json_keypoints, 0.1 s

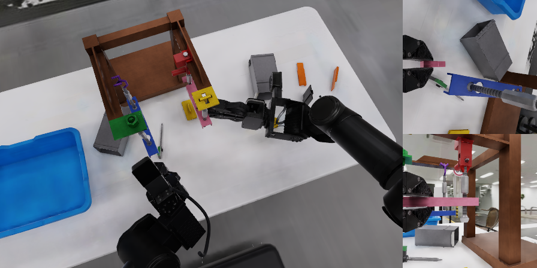R 535 -90 147, 48 88 1, 1 0 -100, 14. L 438 78 62, 69 15 -71, 29 -95 8, 9. Camera 227 17 817, 33 -11 -94, -32 -95 0
{"right": {"points": [477.8, -195.7, 146.4, 535.0, -90.3, 164.6, 535.4, -90.2, 130.3]}, "left": {"points": [355.4, 60.3, 147.1, 442.7, 64.3, 63.5, 434.0, 92.4, 61.1]}}

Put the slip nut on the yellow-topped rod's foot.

{"right": {"points": [477.6, -195.8, 146.2, 535.0, -90.5, 157.2, 535.2, -90.4, 137.2]}, "left": {"points": [347.1, 65.2, 160.0, 435.1, 59.9, 77.9, 429.6, 78.5, 73.3]}}
